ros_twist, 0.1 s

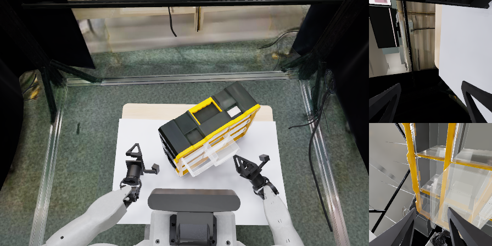R 397 -197 184, 58 65 48, 40 29 -87, 45. L 442 235 123, 94 -3 -34, -34 1 -94, 89. Camera 73 7 1280, 40 2 -91, 1 -100 -1

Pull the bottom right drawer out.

right_twist: {linear: {x: 0.060, y: -0.091, z: -0.078}, angular: {x: -0.33, y: 0.35, z: -0.02}}
right_gripper: {position: 0.037}
left_twist: {linear: {x: 0.000, y: 0.000, z: 0.000}, angular: {x: 0.00, y: 0.00, z: 0.00}}
left_gripper: {position: 0.089}
